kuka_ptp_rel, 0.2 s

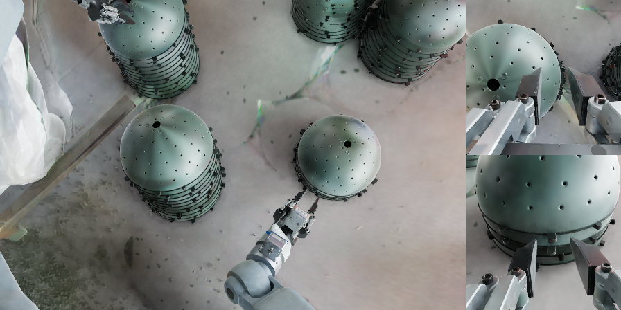R joints -62 79 -29 67 32 24 68, 404 -137 75, 81 -40 -43, -43 -90 2, 33. L joints -9 -42 40 -52 -19 18 74, 639 323 383, 19 -44 -88, -93 -36 -2, 24. Camera 145 10 1332, 25 5 -97, 19 -98 0

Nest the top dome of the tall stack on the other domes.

R: PTP_REL {A1 -2.91, A2 -0.94, A3 -1.40, A4 5.75, A5 -2.96, A6 -1.75, A7 4.34}
R: GRIP(33.8)
L: GRIP(24.5)
